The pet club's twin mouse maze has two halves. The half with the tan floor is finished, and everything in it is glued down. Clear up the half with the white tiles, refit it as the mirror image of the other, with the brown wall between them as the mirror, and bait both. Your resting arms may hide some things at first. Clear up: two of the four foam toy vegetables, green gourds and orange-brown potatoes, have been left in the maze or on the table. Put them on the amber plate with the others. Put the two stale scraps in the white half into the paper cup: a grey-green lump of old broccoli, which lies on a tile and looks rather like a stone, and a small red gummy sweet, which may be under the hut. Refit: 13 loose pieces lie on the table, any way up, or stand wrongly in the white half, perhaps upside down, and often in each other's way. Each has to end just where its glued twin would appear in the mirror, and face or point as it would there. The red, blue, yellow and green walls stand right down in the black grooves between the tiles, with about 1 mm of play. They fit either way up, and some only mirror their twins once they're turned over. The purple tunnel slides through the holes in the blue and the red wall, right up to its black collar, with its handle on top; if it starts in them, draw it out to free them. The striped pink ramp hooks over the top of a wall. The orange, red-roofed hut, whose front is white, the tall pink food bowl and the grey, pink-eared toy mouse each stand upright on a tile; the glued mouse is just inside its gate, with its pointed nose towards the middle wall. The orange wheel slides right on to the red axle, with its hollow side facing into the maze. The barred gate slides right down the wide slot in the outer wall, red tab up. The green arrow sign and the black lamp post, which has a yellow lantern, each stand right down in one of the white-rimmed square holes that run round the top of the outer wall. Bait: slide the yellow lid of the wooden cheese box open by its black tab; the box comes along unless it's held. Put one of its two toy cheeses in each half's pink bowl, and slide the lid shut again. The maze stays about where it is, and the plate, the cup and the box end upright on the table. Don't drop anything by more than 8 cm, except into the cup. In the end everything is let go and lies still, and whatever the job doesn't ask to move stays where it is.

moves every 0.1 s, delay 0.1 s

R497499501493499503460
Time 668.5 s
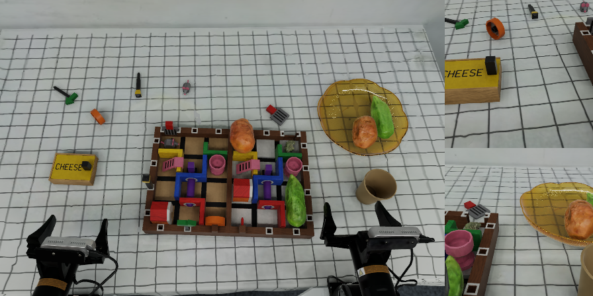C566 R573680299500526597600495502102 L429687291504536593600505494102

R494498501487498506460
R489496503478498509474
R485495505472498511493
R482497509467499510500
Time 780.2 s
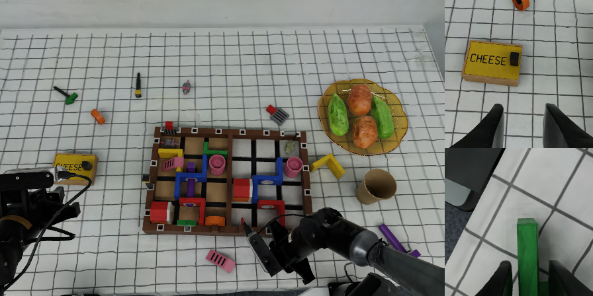C566 R536711272478597487447499585022 L423662298496574568600499508024

R501501499500499500478
R501500499500499500489
R501500500500499500489
R500500499500499500489
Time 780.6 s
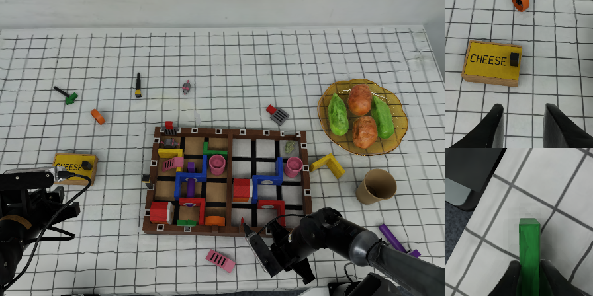C566 R536711272478597487446499584012 L423662298496573568600499508024

R500500500
hold
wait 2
R499487500
R497474501
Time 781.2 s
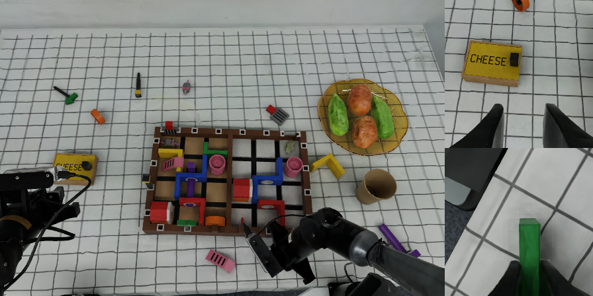C566 R536709271478597486446499584012 L423662298496573568600499508024

R496452503501501502490
R496435506503502502490
R491434521504508501490
R487439536504513500490
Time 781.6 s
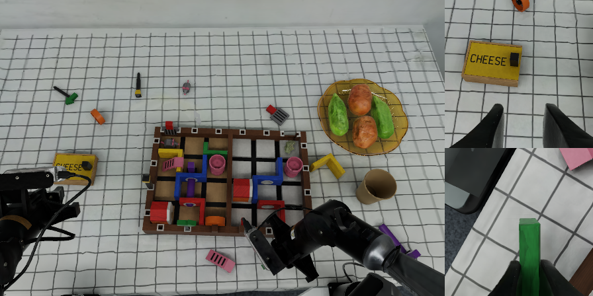C566 R533694273475596488446497584012 L423662298496573568600499508024

R481453554503518500490
R479464564502520500490
R480477571501520499490
R482484574500520500490
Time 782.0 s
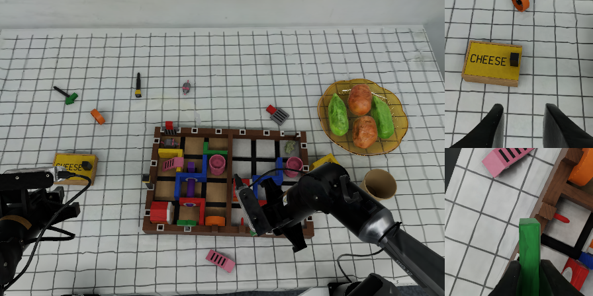C566 R525682292473596496463494593012 L423662298496573568600499508024

R485490576500520500490
R488494577500521500490
R493499577501521500490
R497503578501520501490
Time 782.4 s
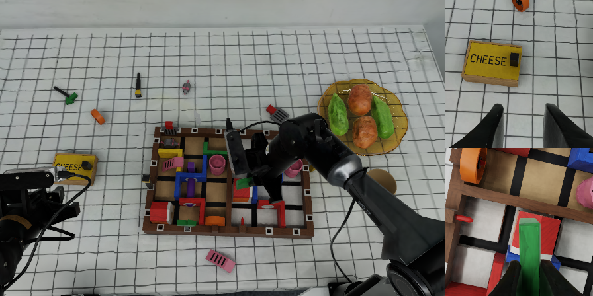C566 R518682319472596501486495599012 L423662298496573568600499508024

R501517569500518500490
R503528560499515499490
R503533537498510499490
R502532522499505499490
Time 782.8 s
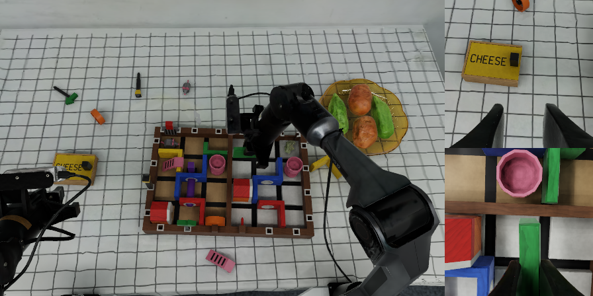C566 R519692334474597500499500600012 L423662298496573568600499508024

R502517511
R501505507
R501498505
R501496505
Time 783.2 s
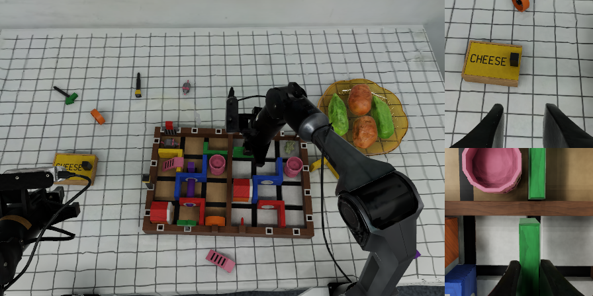C566 R519697336475597499501501600012 L423662298496573568600499508024

R501496505
R501496505
R500496504
R500496503
R500497502
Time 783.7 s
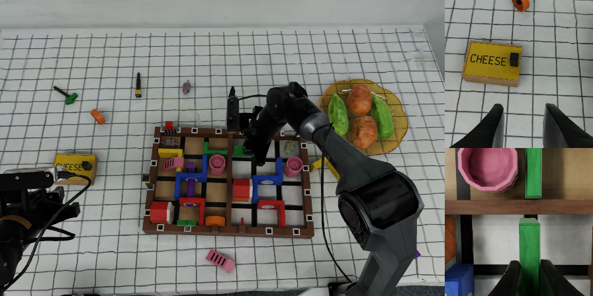C566 R519697336475597501501500600012 L423662298496573568600499508024

R500497502
R499497502
R499497501
R499498501
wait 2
R501499501
R503500502500501500490
R503508502
R502515502
R500521501
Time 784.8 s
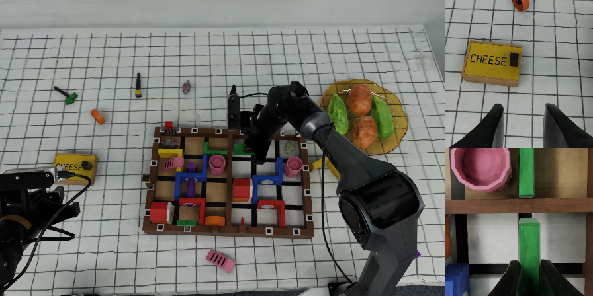C566 R519697338474597503503497600012 L423662298496573568600499508024

R499526498
R500523496
R500516495
R500510495
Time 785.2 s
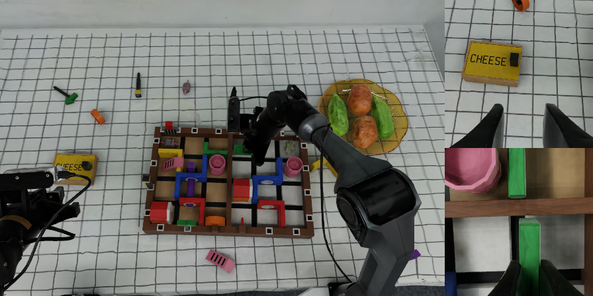C566 R519701339474597504504497600012 L423662298496573568600499508024

R500508495
R500509495
R500508495
R500507495
R500505497
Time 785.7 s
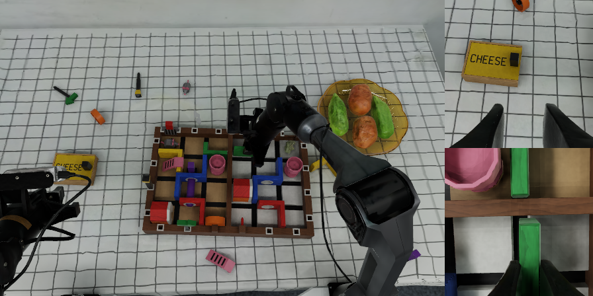C566 R520702338474597502503499600012 L423662298496573568600499508024

R499503498
hold
hold
hold
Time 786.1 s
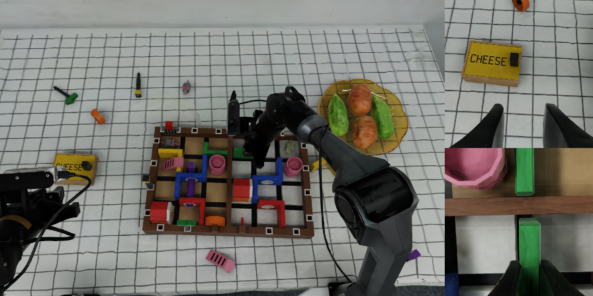C566 R520703337475597501503499600012 L423662298496573568600499508024

hold
R499500499
R498500498
R498500499
hold
R500502501
R500505501
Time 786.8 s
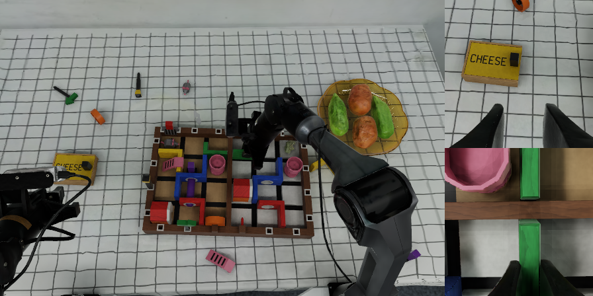C566 R519704337475597501502499600012 L423662298496573568600499508024

R500507501
R500509500
R500509500
R500508500
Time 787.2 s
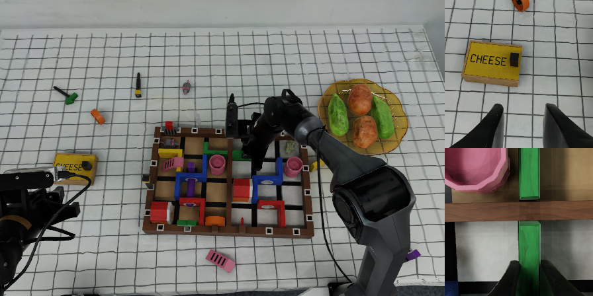C566 R519706337475597502503499600012 L423662298496573568600499508024

R500505501
R500504500
R500502500
hold
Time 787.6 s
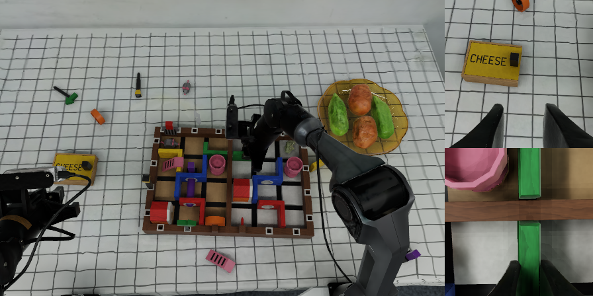C566 R519707337475597502503499600012 L423662298496573568600499508024

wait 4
R500501500500500500514
R500501500500500500513
R500501500500500500511
hold
hold
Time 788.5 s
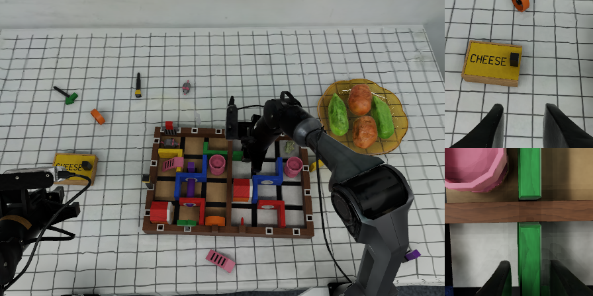C566 R519708337474597502503499600023 L423662298496573568600499508024

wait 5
R503488500
R506477500
R514467498500502498500
R522459497500505496500
R543467492498512490500
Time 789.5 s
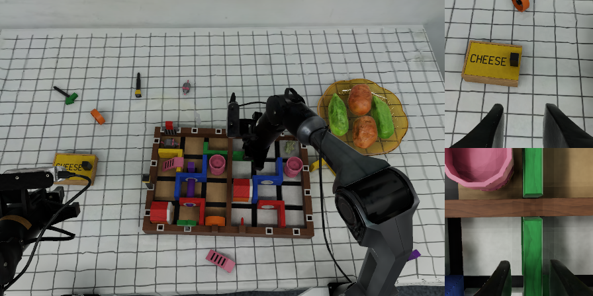C566 R521700336475597501503500600023 L423662298496573568600499508024

R561476486497517485500
R571485481497521482531
R575492476496522481531
R555505481497516486518
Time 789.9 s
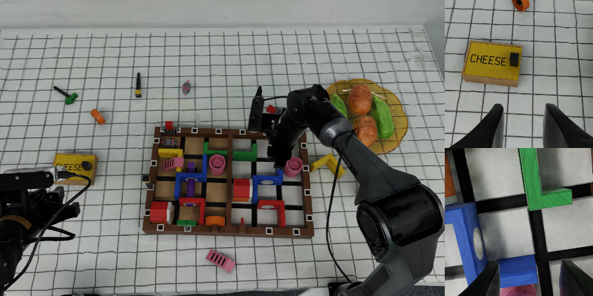C566 R543694331494600502525500597053 L423662298496573568600499508024

R535516487497510491500
R517514494498505495500
R508507499500503498500
R504503503
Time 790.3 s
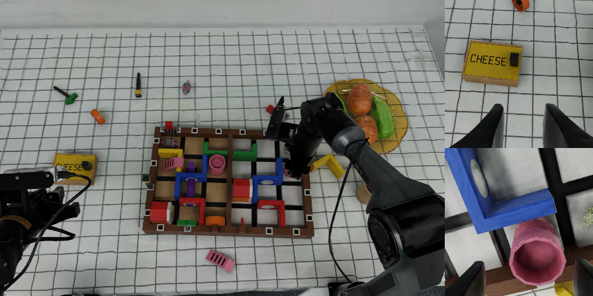C566 R548697328499600499530502595054 L423662298496573568600499508024

R504502503
R504502502
R504502502
R504502502
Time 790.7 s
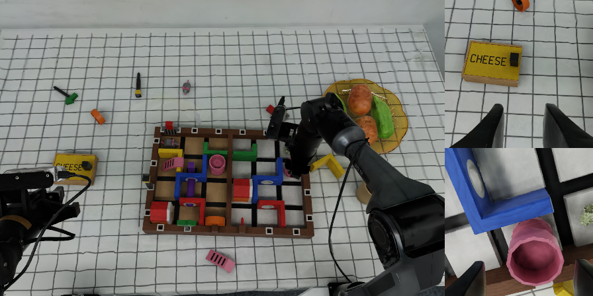C566 R548697328500600499531501595054 L423662298496573568600499508024

R502501501
hold
hold
hold
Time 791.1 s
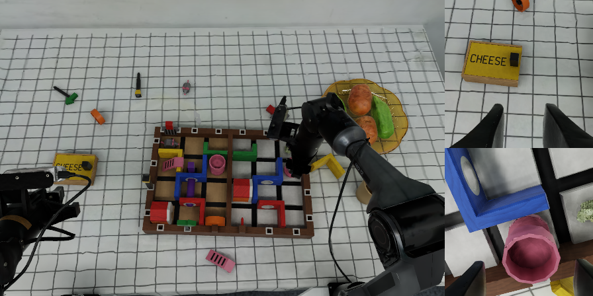C566 R549697328500600500532500595054 L423662298496573568600499508024

R500501500500502500500
R500501500500505500500
R501501501500509500500
R501501501500511500500
R501501501500512500500
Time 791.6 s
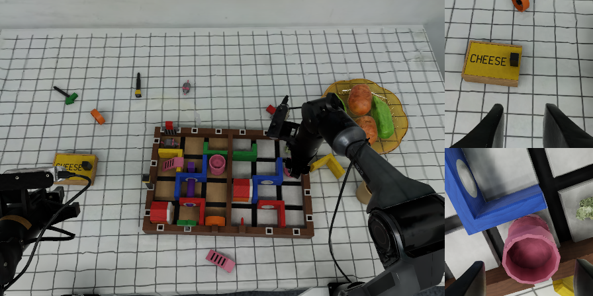C566 R549697328500600500540500592054 L423662298496573568600499508024

R501500501501513500500
R501509501500509500500
R501517501500505500500
R500521501
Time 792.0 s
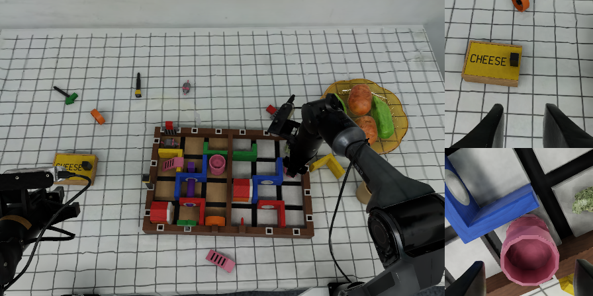C566 R549701329500600500549500587054 L423662298496573568600499508024

R500522501
R500514501
R500507501
hold
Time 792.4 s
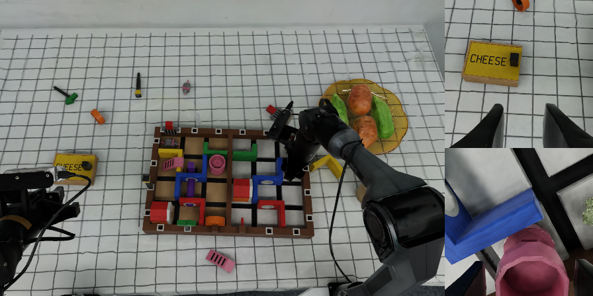C566 R549705329500600500549500587054 L423662298496573568600499508024

hold
R500500500500499500460
R500500500500499500460
R500500500500500500460
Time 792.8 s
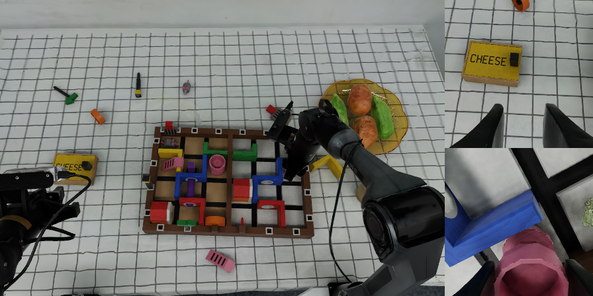C566 R549705329500600500549500587040 L423662298496573568600499508024

R500500500500500500461
R500500500500500500461
R500500500500500500461
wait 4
R500487501501500500490
R500474501503500500490
R499452502507500501490
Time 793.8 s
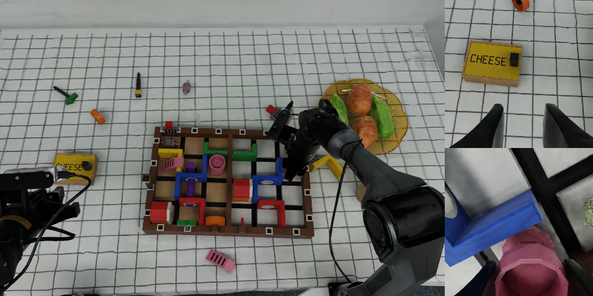C566 R549704329500600501549499587040 L423662298496573568600499508024

R497433504511501503490
R483436505510512505490
R470446504508522507490
R458466503504531509490
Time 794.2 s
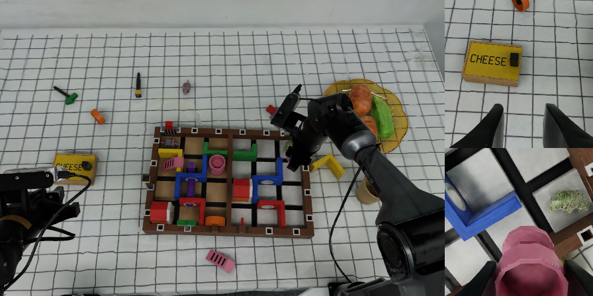C566 R546686331497599511557492581040 L423662298496573568600499508024

R452479502501535510490
R449489501499537510490
R448495500498537510490
R448504496495537509490
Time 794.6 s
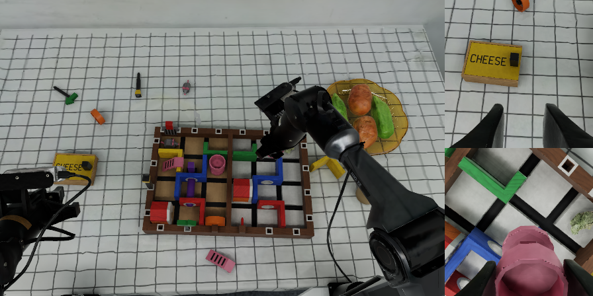C566 R531683332494599514584498553040 L423662298496573568600499508024

R447509495494536508490
R463526495491525502490
R479540496488515497490
R492540497489506495490
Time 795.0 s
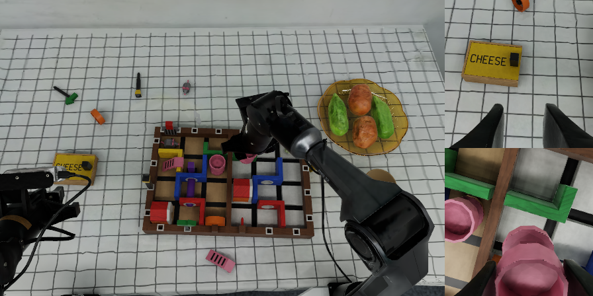C566 R518693330497600505597501525040 L423662298496573568600499508024

R496533499492502496490
R495515500496501499490
R494504500
R494497501
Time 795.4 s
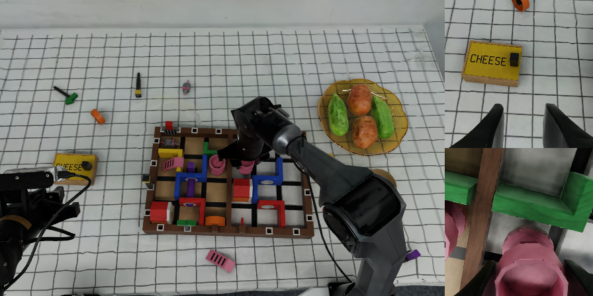C566 R519701329502600499597499524040 L423662298496573568600499508024

R494495502
R494495502
R494495502
R495496501
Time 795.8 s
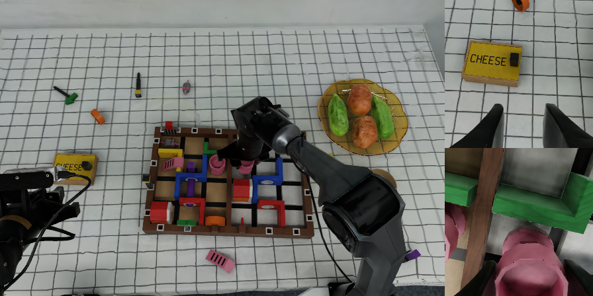C566 R518700330501600499597499523040 L423662298496573568600499508024

R496497500
R498498500
hold
hold
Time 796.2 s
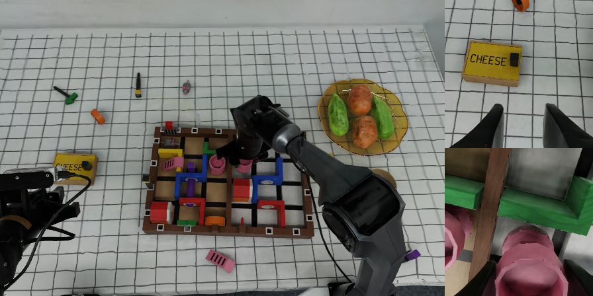C566 R517700330500600500597500523040 L423662298496573568600499508024

hold
R499505500
R498511500
R498515500
R500519499
R502516497
R502512497
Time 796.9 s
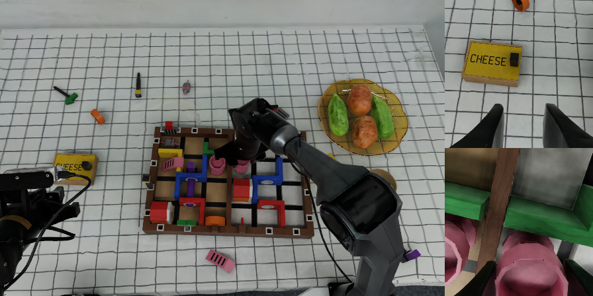C566 R516703331499600501597501523040 L423662298496573568600499508024

R502507497498500499514
R503506497498500499513
R503506497498500499512
R502505496
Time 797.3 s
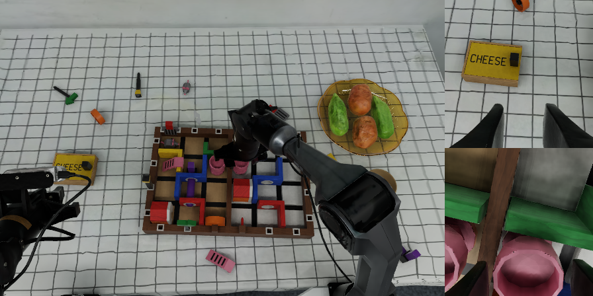C566 R516704330499600501597501523051 L423662298496573568600499508024

R502505496
R502504497
R502502499
R501501499
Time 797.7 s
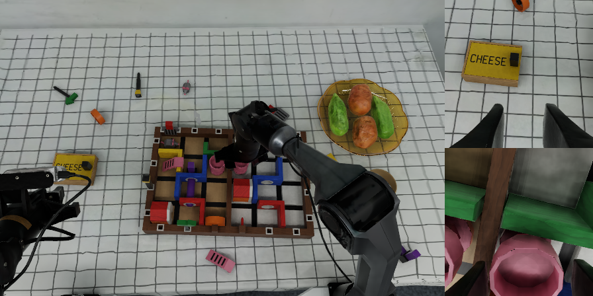C566 R517705330500600499597501523052 L423662298496573568600499508024

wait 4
R500487500
R500475500502500500500
R503459503506503503500
R506445507511507505500
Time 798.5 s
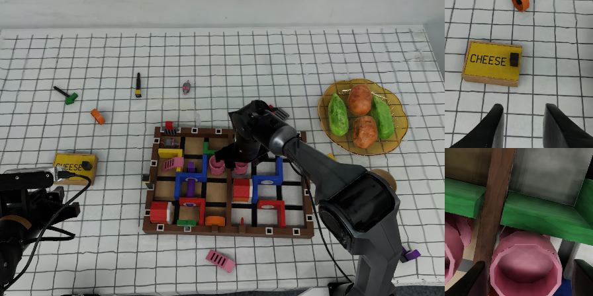C566 R517699330498600502598502522052 L423662298496573568600499508024

R519458515512518503478
R533478522510529499478
R544496526508536496488
R550506525506539495500
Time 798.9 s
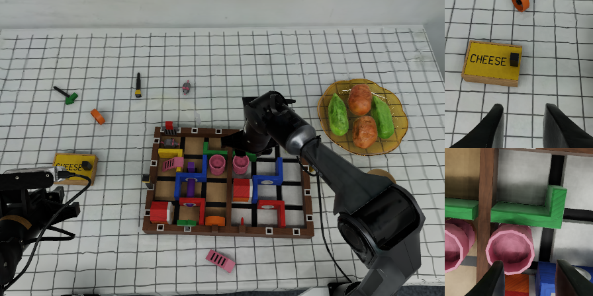C566 R525692335501599511600500492030 L423662298496573568600499508024

R550508525507539496500
R550508524508539496500
R550510522509539496500
R550512520509538496500
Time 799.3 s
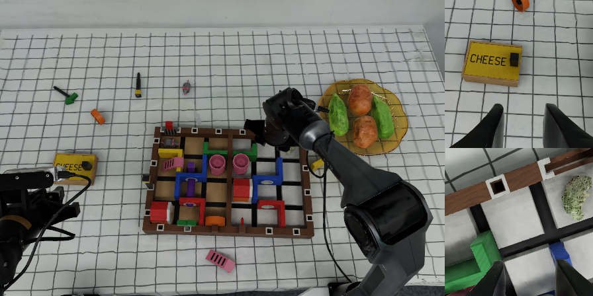C566 R539695341509598515590498456030 L423662298496573568600499508024

R538519515507528497500
R525526510505517497500
R513519506503508498500
R507510505502503498500
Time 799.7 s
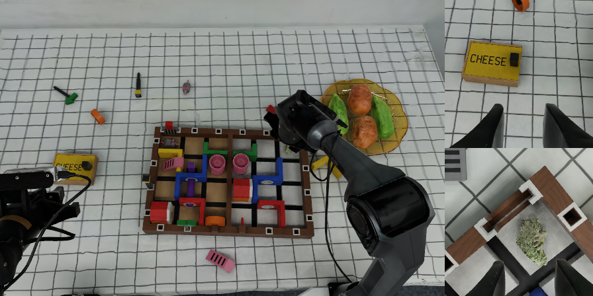C566 R547702344516597517575499434030 L423662298496573568600499508024

R505502504
R505500504
R505500503
R505500503
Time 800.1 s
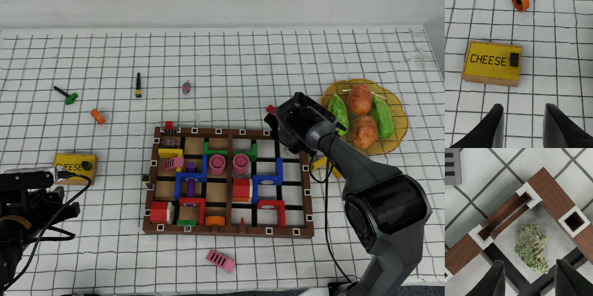C566 R548703345516597518575499434030 L423662298496573568600499508024

R504500503
R503500502
hold
hold
